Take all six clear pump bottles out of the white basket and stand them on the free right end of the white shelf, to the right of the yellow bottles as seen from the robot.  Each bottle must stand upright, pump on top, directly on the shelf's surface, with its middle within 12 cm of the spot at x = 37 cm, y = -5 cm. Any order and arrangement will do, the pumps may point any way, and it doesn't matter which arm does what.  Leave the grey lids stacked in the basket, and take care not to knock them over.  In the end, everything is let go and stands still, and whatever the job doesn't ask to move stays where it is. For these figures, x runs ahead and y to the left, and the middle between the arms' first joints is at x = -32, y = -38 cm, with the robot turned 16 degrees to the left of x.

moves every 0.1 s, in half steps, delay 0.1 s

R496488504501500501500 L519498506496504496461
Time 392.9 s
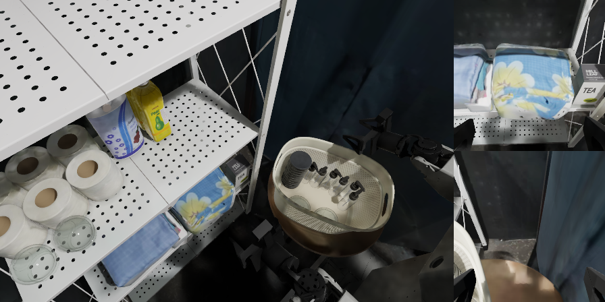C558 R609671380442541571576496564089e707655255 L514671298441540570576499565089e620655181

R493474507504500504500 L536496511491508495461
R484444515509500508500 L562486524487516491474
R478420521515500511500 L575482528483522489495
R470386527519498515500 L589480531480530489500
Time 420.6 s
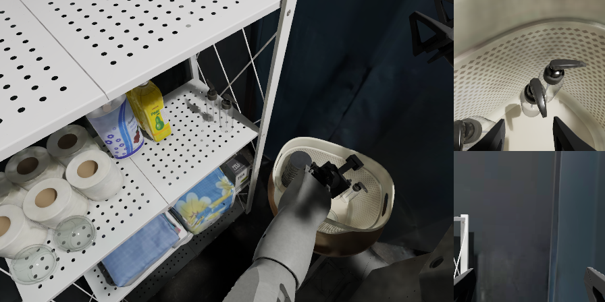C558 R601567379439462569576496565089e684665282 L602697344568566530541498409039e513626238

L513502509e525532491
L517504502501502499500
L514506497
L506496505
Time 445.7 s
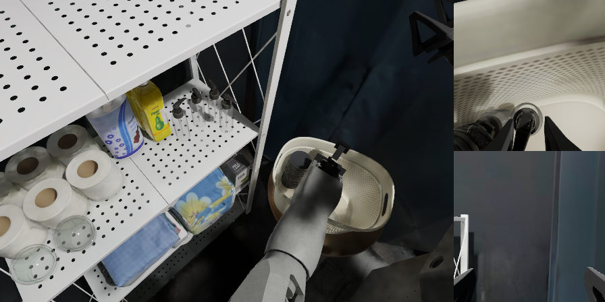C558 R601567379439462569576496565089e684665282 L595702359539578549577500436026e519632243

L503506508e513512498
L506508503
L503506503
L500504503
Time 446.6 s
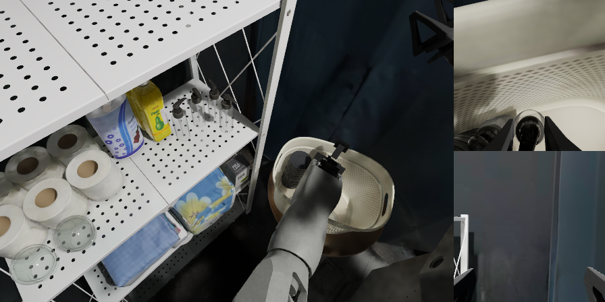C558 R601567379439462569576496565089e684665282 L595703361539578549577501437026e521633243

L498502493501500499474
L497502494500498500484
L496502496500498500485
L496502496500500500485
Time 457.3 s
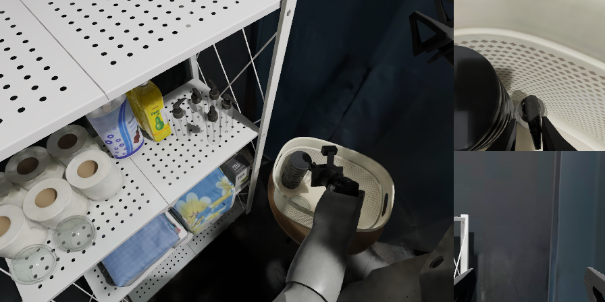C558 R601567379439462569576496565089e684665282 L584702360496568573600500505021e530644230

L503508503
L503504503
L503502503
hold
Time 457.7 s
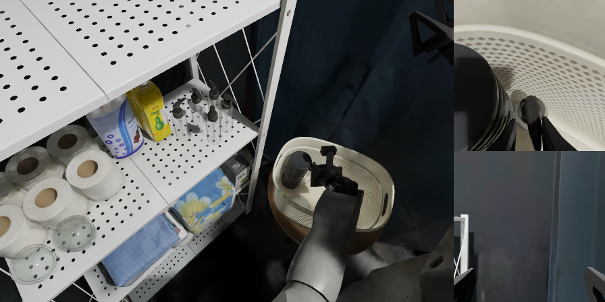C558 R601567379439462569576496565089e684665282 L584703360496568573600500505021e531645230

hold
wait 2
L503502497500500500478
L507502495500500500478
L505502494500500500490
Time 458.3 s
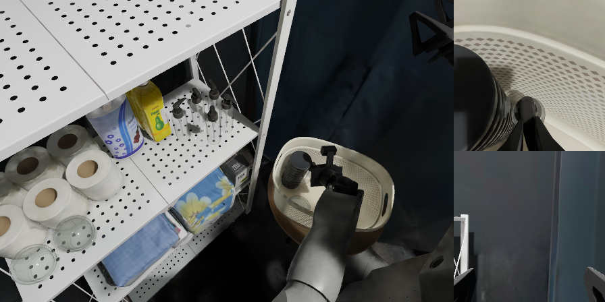C558 R601567379439462569576496565089e684665282 L585704360496568573600500505007e531645230

L507504495
L504504496500500500495
L504504496500500500495
L504504496
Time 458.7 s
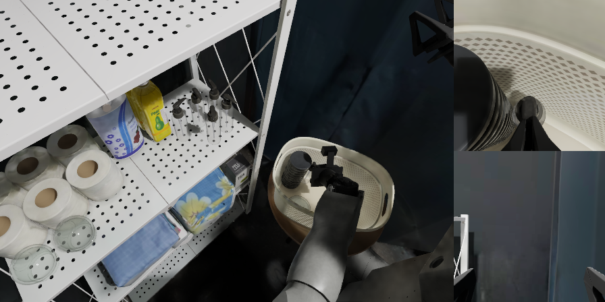C558 R601567379439462569576496565089e684665282 L585704360496568574600500505006e531645230

L503504497
L503502497
L503502497
hold
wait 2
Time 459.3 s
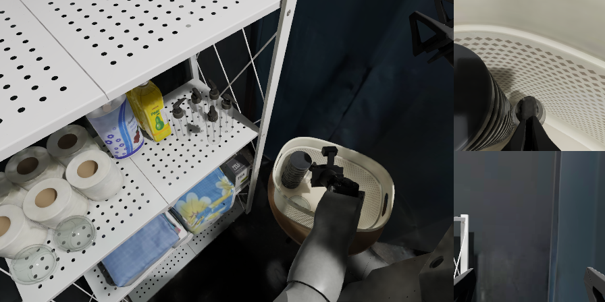C558 R601567379439462569576496565089e684665282 L585704360496567574600501505006e531645230

hold
L499488499499504499495
L499476499
L503454497499510501495
L503430500501512501495
L508392500503518500495e471480493
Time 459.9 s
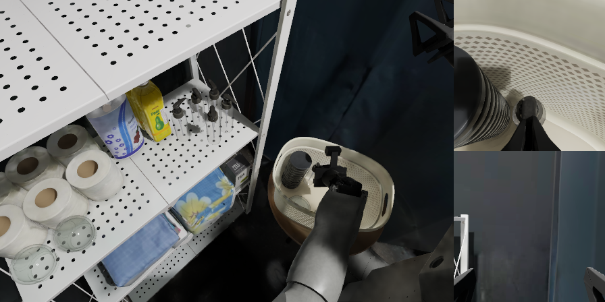C558 R601567379439462569576496565089e684665282 L588700358500569572600500500006e529644230

L511368500504520501495e469476496
L508350497504528501495
L507346493503536503495
L468342490503536503495
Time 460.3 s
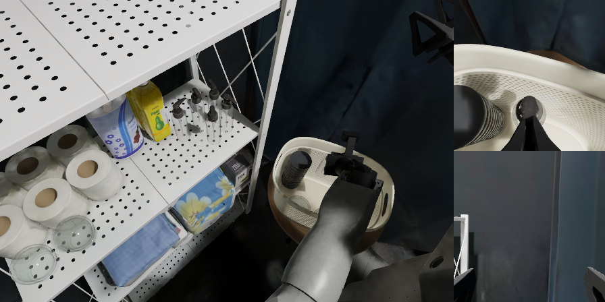C558 R601567379439462569576496565089e684665282 L593677356515570570598498481006e522637229

L433340493507532504495
L390356480506516505495
L368372465503502506495e411384440
L357392452502486504495e427396414
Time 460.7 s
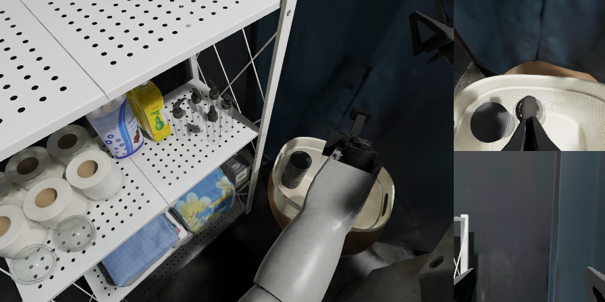C558 R601567379439462569576496565089e684665282 L583649353528568568593499463006e506620227

L349400445502476504495e441402399
L341406442502468504495e456412388
L333410439502464504495e466410381
L328408436502462504495e474408378
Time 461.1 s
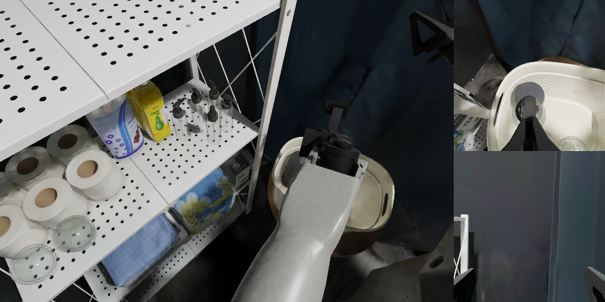C558 R601567379439462569576496565089e684665282 L563635345521569570596499473006e497607214

L325406433502460504495e481406376
L319404431503458503495e491406377
L315404429502458504495e498406381
L311412442502458504495e503418402
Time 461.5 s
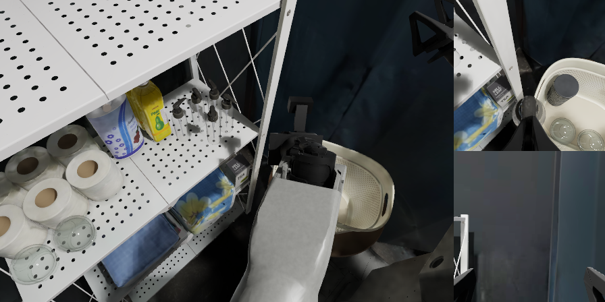C558 R601567379439462569576496565089e684665282 L535621334504569572600499495006e494592194

L309420456502456504495e504432428
L326450502502460504495
L354484542500468503495
L403512579501480499495
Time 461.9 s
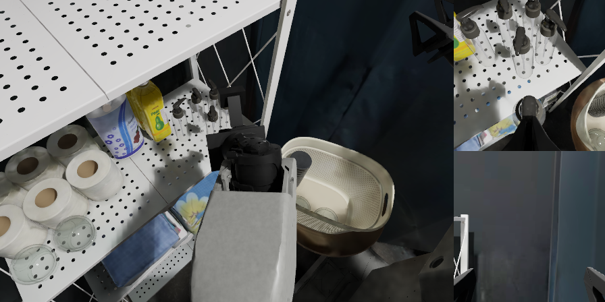C558 R601567379439462569576496565089e684665282 L500609329482569571597501523006e494583184

L424522596503484500495
L445520586501488501495
L460514572501492501495
L475512545
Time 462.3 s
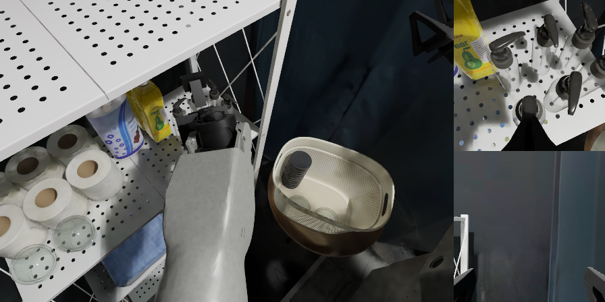C558 R601567379439462569576496565089e684665282 L486616344476569568594500533006e492589199

L484514526e495490520
L489510512e495482506
L489498506
L490502499
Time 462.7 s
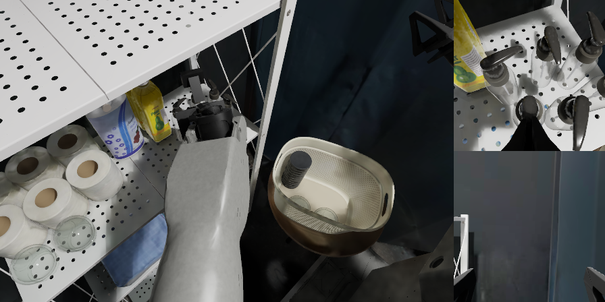C558 R601567379439462569576496565089e684665282 L484618349475568569594501534006e491589204

L493504499
L494502497
L494502497e497488497
L494502497e497488497
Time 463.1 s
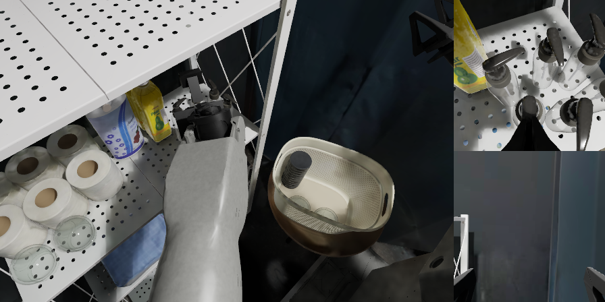C558 R601567379439462569576496565089e684665282 L484618350475568569594500534006e491589204

L494500497
L496500496
L496502496
L497502497
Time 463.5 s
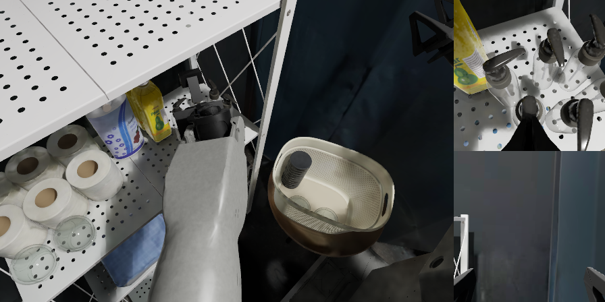C558 R601567379439462569576496565089e684665282 L484618350475568569594501534006e490588204

hold
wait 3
L497502497501498499540
L496502496501498499540
L506490481500500500540
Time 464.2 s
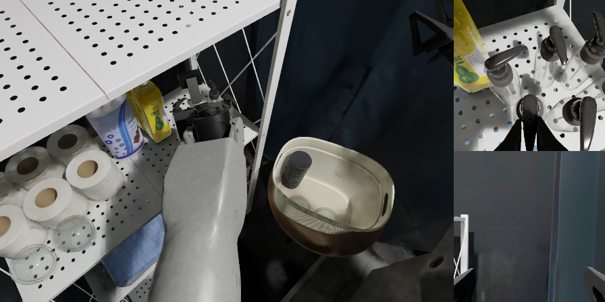C558 R601567379439462569576496565089e684665282 L483619349475568568594500534023e490587203

L516472468501500501522
L535450456504500501509
L548434451
L574432482e495472487
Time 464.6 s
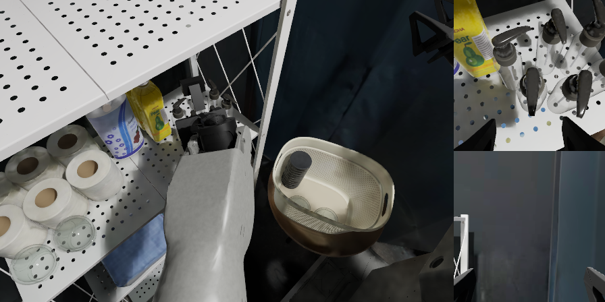C558 R601567379439462569576496565089e684665282 L487616341474569567593500536054e491585198

L592434512504502501500e490482526
L592438536507506501500
L586450536508506500500
L552468523
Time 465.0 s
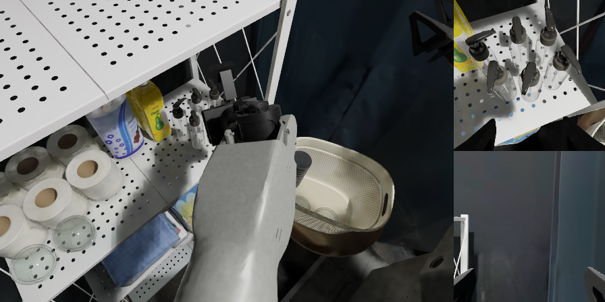C558 R601567379439462569576496565089e684665282 L500608340474569568594501535054e490582199

L532476516
L515482511e495482512
L510484510e495482506
L505480507
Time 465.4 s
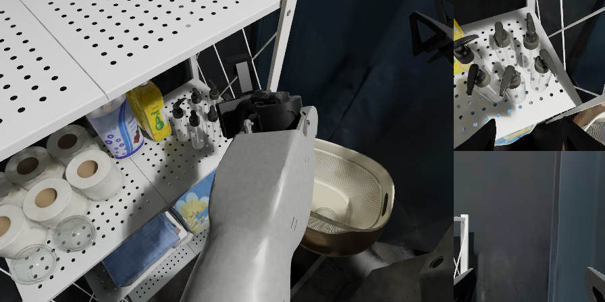C558 R601567379439462569576496565089e684665282 L507606343474569568594501535054e489582203

L502478507
L503486506
L503488506
L502490504
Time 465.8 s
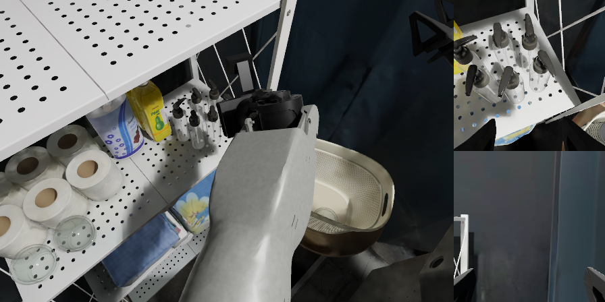C558 R601567379439462569576496565089e684665282 L507605343474568568594500535054e489581203

L503492503
L501496501
hold
hold
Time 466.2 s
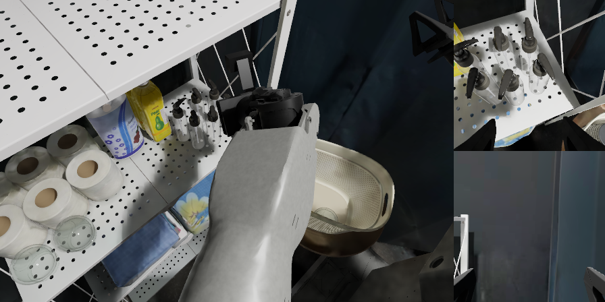C558 R601567379439462569576496565089e684665282 L507604343474568569594500535054e489580203

hold
hold
hold
hold
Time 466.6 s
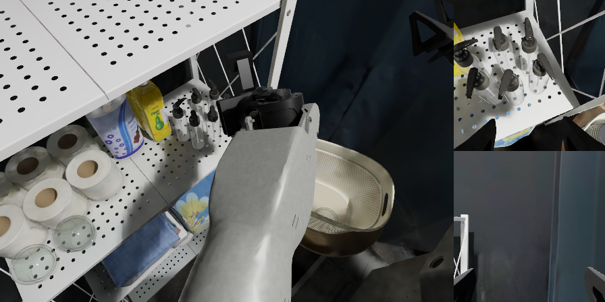C558 R601567379439462569576496565089e684665282 L507604343474567569594500535054e489580203

hold
hold
hold
hold
